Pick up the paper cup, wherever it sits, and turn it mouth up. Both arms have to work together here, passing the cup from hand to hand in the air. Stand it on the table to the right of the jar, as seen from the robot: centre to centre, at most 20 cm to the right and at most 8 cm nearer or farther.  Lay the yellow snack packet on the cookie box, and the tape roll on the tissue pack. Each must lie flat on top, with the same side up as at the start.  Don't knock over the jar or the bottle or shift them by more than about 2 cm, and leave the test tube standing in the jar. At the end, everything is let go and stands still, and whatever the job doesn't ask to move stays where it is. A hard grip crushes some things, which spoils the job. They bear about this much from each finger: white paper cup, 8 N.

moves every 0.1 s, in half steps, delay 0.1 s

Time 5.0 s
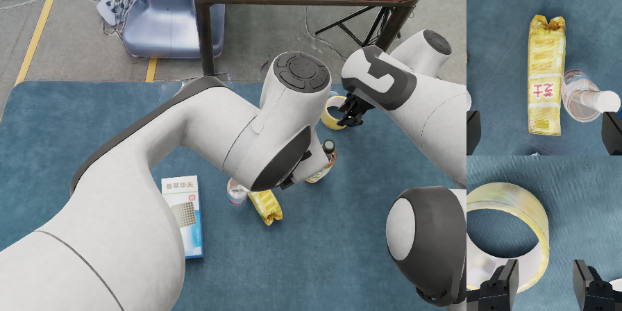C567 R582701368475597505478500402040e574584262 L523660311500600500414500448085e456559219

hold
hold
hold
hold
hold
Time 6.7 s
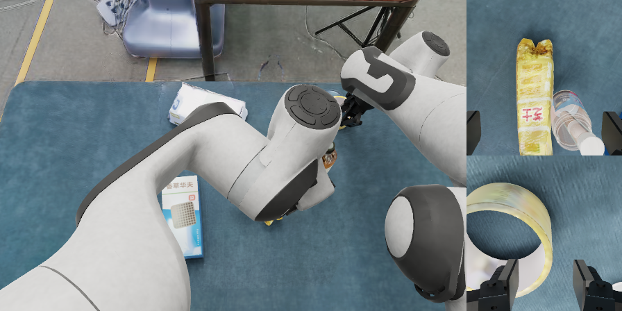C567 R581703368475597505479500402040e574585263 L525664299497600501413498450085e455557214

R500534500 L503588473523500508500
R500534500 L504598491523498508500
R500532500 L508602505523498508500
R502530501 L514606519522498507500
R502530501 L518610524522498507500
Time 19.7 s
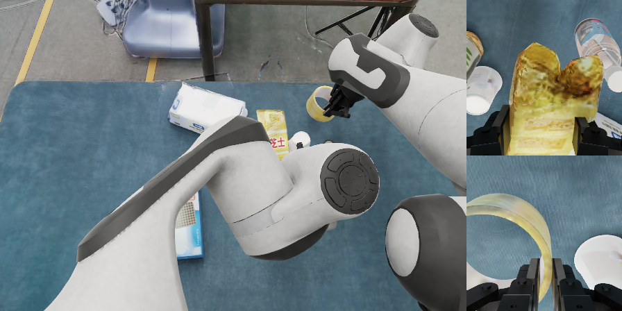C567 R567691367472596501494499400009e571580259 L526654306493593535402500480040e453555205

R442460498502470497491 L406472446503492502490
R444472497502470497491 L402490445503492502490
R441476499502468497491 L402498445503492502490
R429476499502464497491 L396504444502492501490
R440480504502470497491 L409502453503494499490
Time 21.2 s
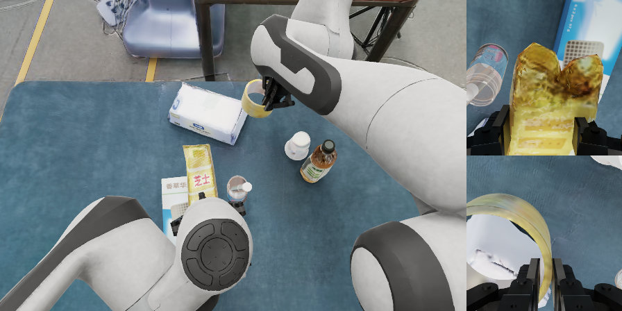C567 R523676361475596489542500409009e559577256 L489661286489594533405499469040e438555174

R416514519501466498491 L434572483509500501490
R431514522501472498491 L442560486509500501490
R425514520501472498491 L443566489508500503490
R423514519501470498491 L449572491508500503490
R414514518501466498491 L448584492506500502490
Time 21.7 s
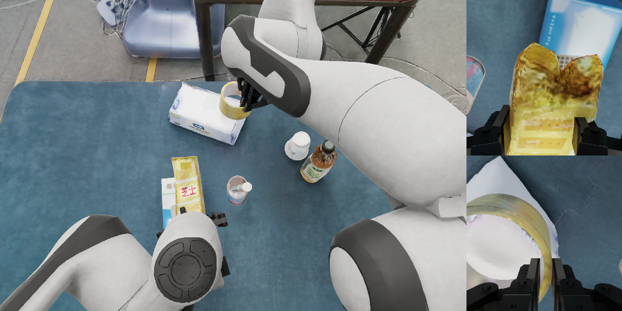C567 R508676360478596485555500416009e554580258 L481671283489594533405500469040e439555175

R429514521503472499491 L459576493
R426516521503472499491 L464578489
R429516521503472499491 L472572491
R435516520501472498491 L475568491
R453516522501480498491 L482552491
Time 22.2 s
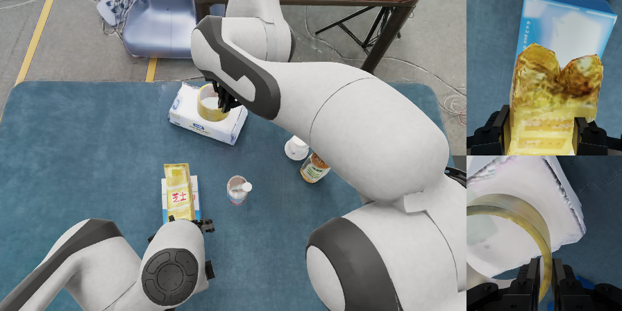C567 R494675359480596482567500426009e549585261 L474683283488593535405499470039e444554181

R464522522501484498491 L486546488
R473528523503486499491 L490542489
R484528521503488499491 L492532490
R491534521503490499491 L495534490e508500536
R495536518501492498491 L497532491e505500539
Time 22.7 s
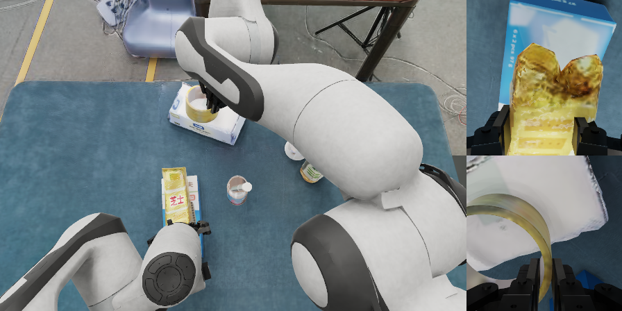C567 R488677359481596480571500430009e546589263 L472690283488593535405499469039e448553188

R497538519503492499491 L498532492
R497534519504494498491 L501526496
R497536519504494498491 L502524497
R497542519504494498491 L504524498
R497548519504494498491 L505526496
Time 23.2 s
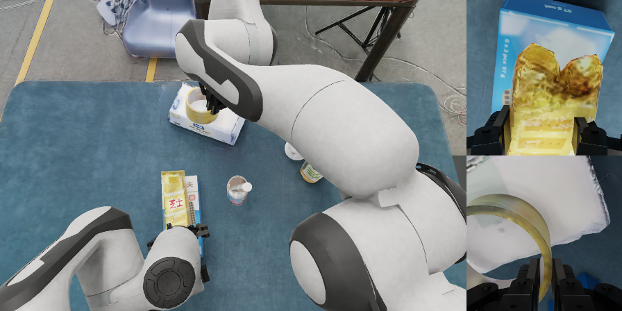C567 R488678359481596480572499430009e546590264 L471694282487593535405499469039e448553193

R497552519503494499491 L505526496
R497550519503494499491 L505522496
R495548518503494499491 L505518496
R495548518503494499491 L505512496
R497548519503494499491 L506510494
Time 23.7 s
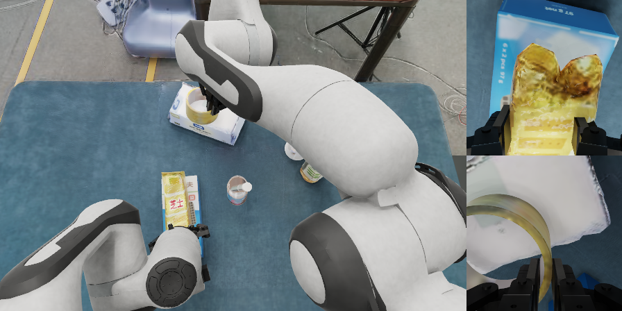C567 R488679359481596480572499430009e546590264 L471696282487593535405498469039e449554197

R495548518503494499491 L504508493
R495548518503494499491 L504508493
R495546518503494499491 L503506492
R495546518 L502506494
R496546517 L501504496
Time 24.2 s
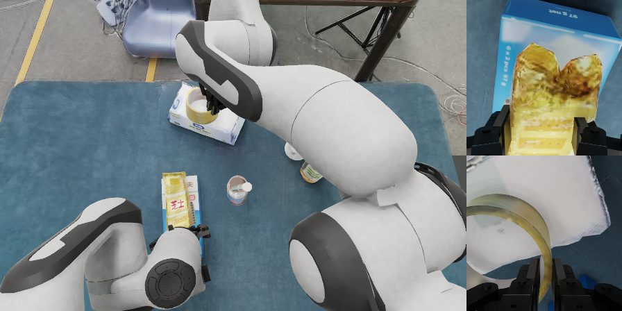C567 R488679359481596480573500431009e546590264 L471697282488593536405500469039e449554198

R496546517
R496546517
R496546517
R496546517
R495546516
R495546516
R495546516
R495546516
R500500500500500500491 L500500500
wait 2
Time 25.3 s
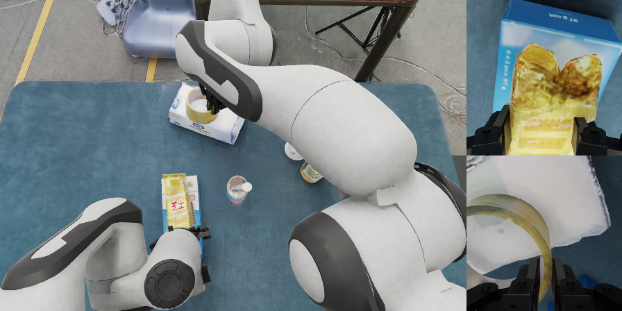C567 R488679359481596480573500431009e546590264 L471698282489593535405500469039e449554199

R501504498
R501504498
R500502500503500495491
R499500502507500490491
R498496506512500482491
R497492508517502473491
R497496512519502474491
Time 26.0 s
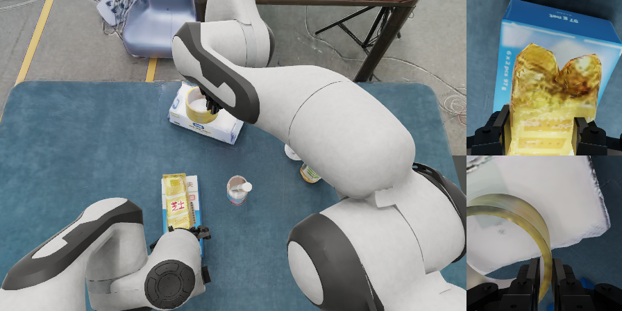C567 R488678359485597482574499432009e545590264 L471698282489593535405500469039e449554199

R497502515518502476491
R502502511514504483491
R508502510509504489491
R509500508507504493491
R512500508504504493491
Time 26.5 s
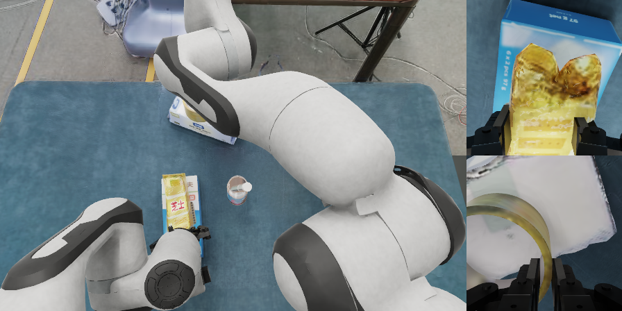C567 R486679361495599489574496433009e541590262 L471698282489593535405500469039e449554199

R513498506503504495491
R511498505503504495491
R509498504503504495491
R506498502
hold
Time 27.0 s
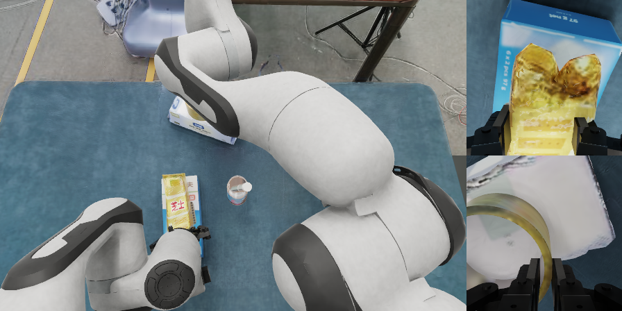C567 R487679362496599490573496432009e541590262 L471698282489593535405500469039e449554199

hold
hold
hold
hold
hold
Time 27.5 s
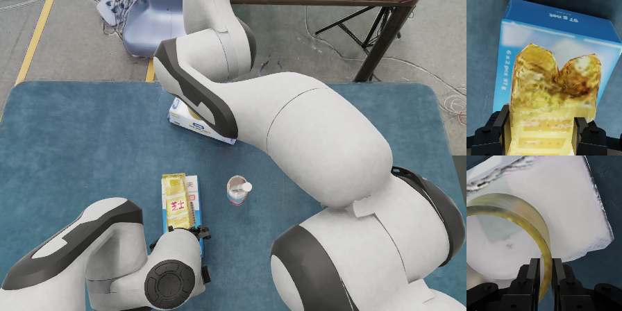C567 R487679362497600491572496431009e540590262 L471697282489593536405500469039e449554199

hold
hold
hold
R500500500500500500531 L500500500500500500540
R500500500500500500531 L500500500500500500540
R500500500500500500531 L500500500500500500540
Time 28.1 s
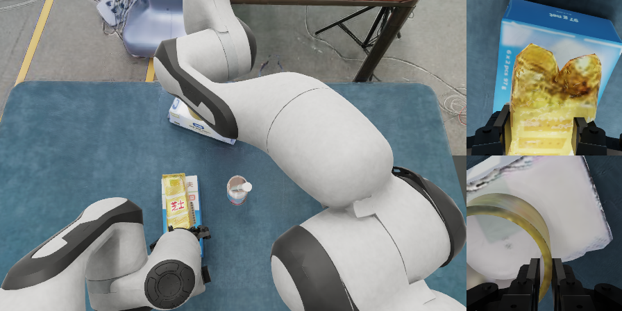C567 R487679361497600491572496431014e540589261 L471697282489593536405500469043e449554199

R500500500500500500521 L500500500500500500537
R499498502500500500509 L498500499500500500524
L498500499500500500512
hold
hold
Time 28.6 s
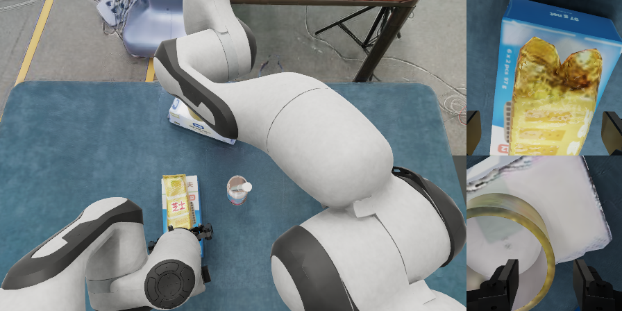C567 R488679361497600491572495431040e541589261 L471697282489593536405500469085e449554198

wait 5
R497476501 L500476500
R497450501 L499452502
R510442499499508497540 L501424506496498495500
R519442496499516494540 L498402503495498492500
R522458495497516493540 L499408497497498491500
R538484496498526489533 L508424495490494479500
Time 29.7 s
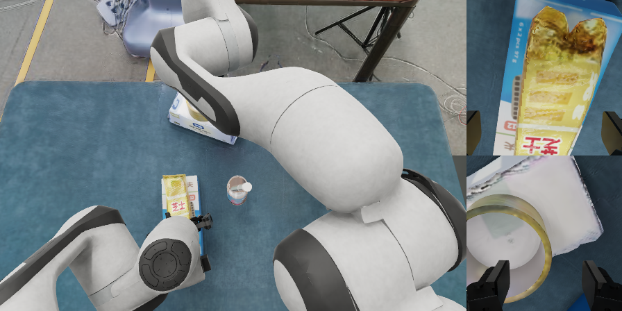C567 R488671361498600492569495428058e541587260 L472689286490594533406502467085e445553192

R550504497497536483521 L514446497483490467500
R560518496497546479509 L518464502474488459500
R565524492498548477500 L520470510472488455500
R563524491498550477500 L526470519470488454500
R563524488498550477500 L530468524468488453500
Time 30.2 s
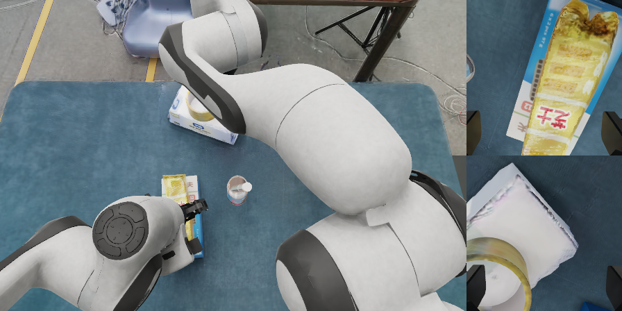C567 R498671362506599490548489413085e542586259 L473679288507597523411517457085e434554185

R562520486496550476500 L534466525468488453500
R563520488496548476500 L536468526470488451500
R563520488498548477500 L536470528470488451500
R560522492498548477500 L537472531470488451500
R560524492498550477500 L536474533471488453500
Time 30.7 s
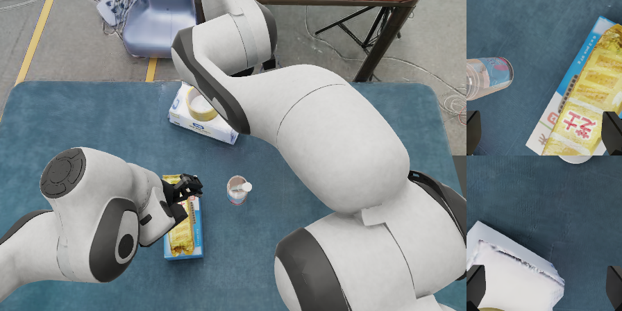C567 R510673361516598486515484402085e541586260 L476672293534594509424533444085e428554190

R559526493496550476500 L538474537471488453500
R557530494496550476500 L538474537471488453500
R554530497498548477500 L539472540471488453500
R551532502498548477500 L538472541474488452500
R550534504498548477500 L538470544474486452500
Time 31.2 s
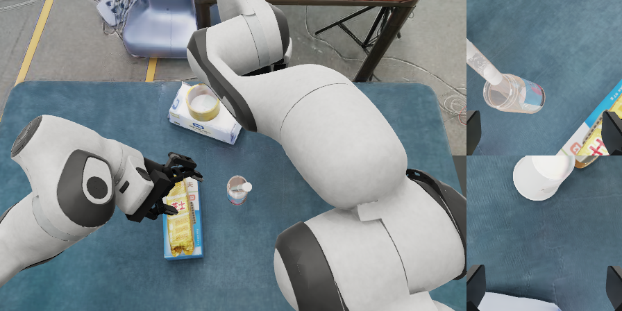C567 R523677358523595478480483404085e542588261 L479665297559581498442540429085e428554198

R547538505498550477500 L537470546477486451500
R544542505498550477500 L537470546477486451500
R540546505497550479500 L538468548478486453500
R536548504497550479500 L537468550478486453500
R533552505498550482500 L535468552480486451500
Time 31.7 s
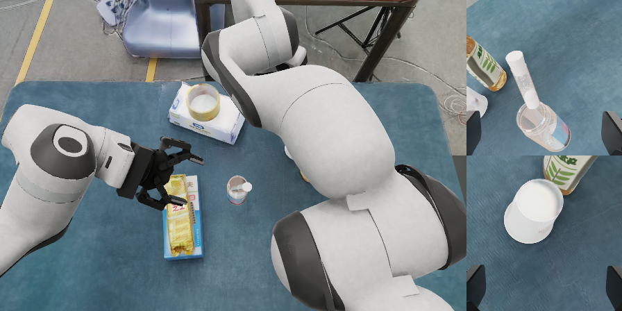C567 R534682358530590469447489416085e542593265 L484659303580560492463539416085e435555208

R530554505497550483500 L532468554480484451500
R530554505498550484500 L526468555481482452500
R529552507497550486500 L523468556481482452500
R514540507498534492500 L519476544490486465500
R507534507499526494500 L521474545487486465500
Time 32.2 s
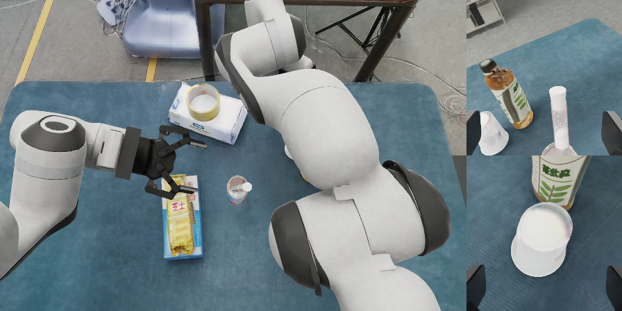C567 R543690357531586460423498436085e542602269 L488653308594535493482532407085e443557219

R500528507498522496500 L523468546488486464500
R495520504498518499500 L523466541489486466500
R490516505496512502500 L519472541489488469500
R488514504498506503500 L518476538491488473500
R486512503497504505500 L518474538491488473500
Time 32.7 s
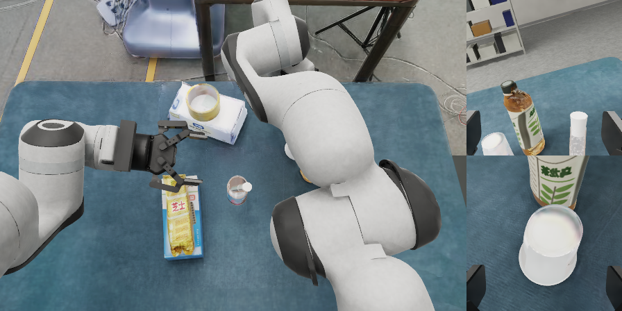C567 R546692357531584456416502446085e544607272 L489650312598518497493524403085e447560226

R486512503498502506500 L518474538493488474500
R484512502498502506500 L516478534496490481500
R489512502 L514478533496490481500
R493510503 L513476535495490478500
R497506501 L513476532497490479500
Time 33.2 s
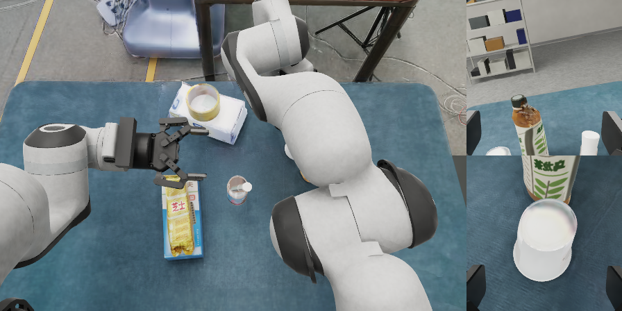C567 R545693358528585455415500447085e544609273 L491648314600508500499518402085e448562229

L509484530499492483500
L509488527502494489500
R500496500 L508488524504494491500
R501496498 L508486524504494491500
R501496498 L508484524504494491500
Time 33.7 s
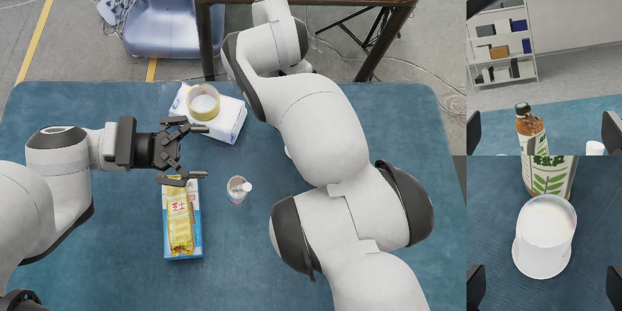C567 R544694358528585455415500447085e544610273 L491647316600504502502516401085e449563231

L507490522504496493500
L505496515
L502500508
hold
hold
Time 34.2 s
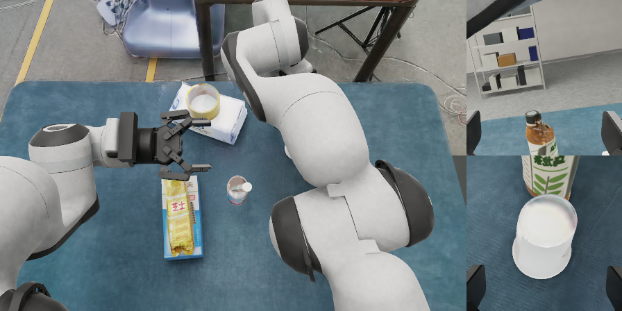C567 R544694358528585455415500447085e544610273 L493645319600500504504516401085e450564232

hold
hold
hold
hold
hold
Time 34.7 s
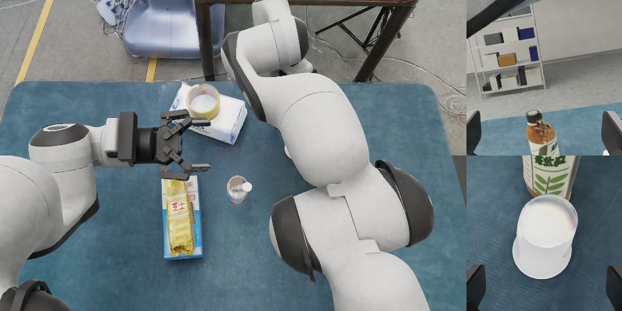C567 R544694358528585455415500447085e544610273 L492645319600500504504517402085e450564232

hold
hold
hold
hold
hold
hold
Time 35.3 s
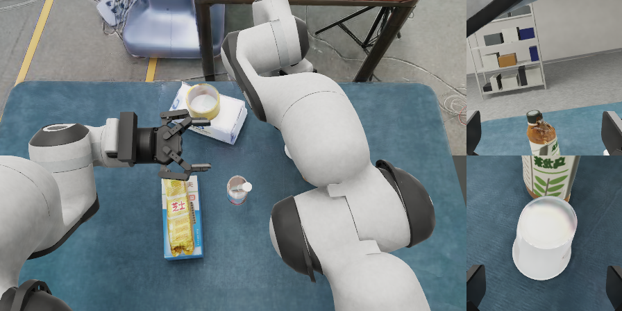C567 R544694358528585455415500447085e544610273 L492645319600500504504518402085e450564232

hold
hold
hold
R507506493493500496500
R516512482488500492500
R529522466477500485500
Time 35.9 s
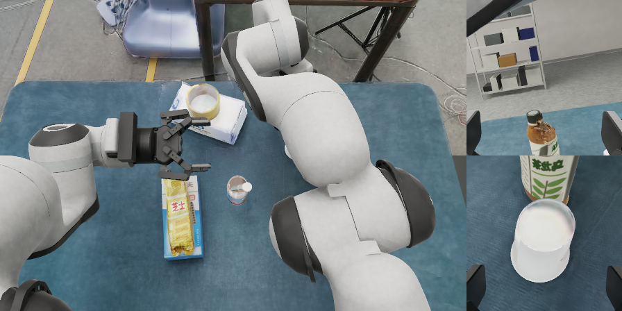C567 R545694356528584454415499447085e543610273 L492645319600500504504518402085e450564232

R542534458471498479500
R536534474477496480500
R536540481478496479500
R534536484480494480500
R530526491483496482500
